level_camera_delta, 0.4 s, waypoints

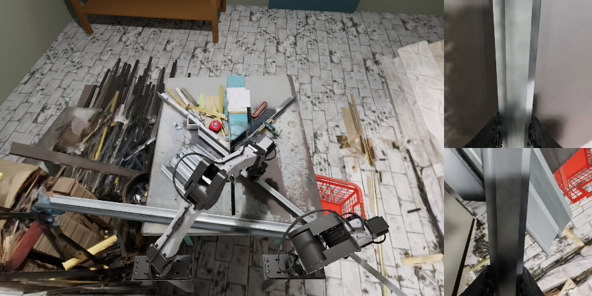R 415 997 222, 13 99 8, 69 -15 71, 20. L 123 1007 510, 12 99 9, 69 -15 71, 20. Camera 1046, -2 83 55, 100 2 0

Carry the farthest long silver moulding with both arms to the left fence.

R500509507501502500480 L506509508502501499480
